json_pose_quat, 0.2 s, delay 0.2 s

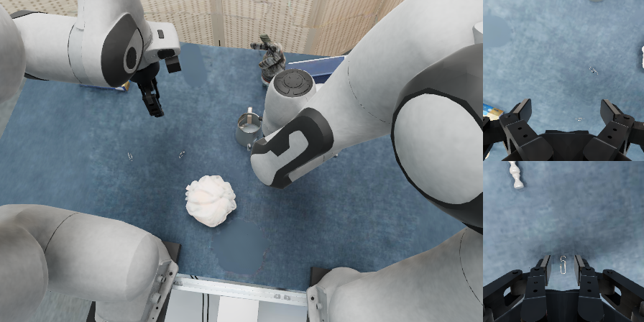R 335 -36 31, 0 1 -100, -98 18 0, 30. L 369 266 185, 0 0 -100, -91 -42 0, 85. Camera -1 -1 815, 36 6 -93, 16 -99 0
{"right": {"position": [0.335, -0.036, 0.031], "rotation": [0.001, -0.642, 0.767, 0.002], "gripper": 0.030}, "left": {"position": [0.369, 0.266, 0.185], "rotation": [0.000, 0.842, -0.540, 0.000], "gripper": 0.085}}

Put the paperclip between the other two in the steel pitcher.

{"right": {"rotation": [0.000, -0.643, 0.766, 0.002]}, "left": {"position": [0.359, 0.320, 0.192], "rotation": [0.000, 0.841, -0.542, -0.001]}}
